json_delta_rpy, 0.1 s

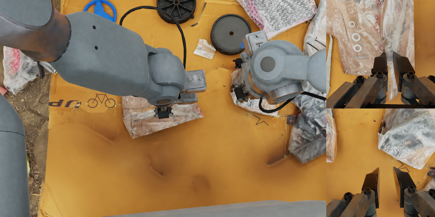R 309 -195 133, 0 0 -100, 16 -99 0, 19. L 313 12 106, -1 0 -100, -100 -3 1, 9. Camera 120 28 1193, 17 -2 -99, -10 -99 0

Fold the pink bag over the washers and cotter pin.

{"left": {"position": {"x": 11.8, "y": 0.4, "z": -13.2}, "grip": 0.00}}
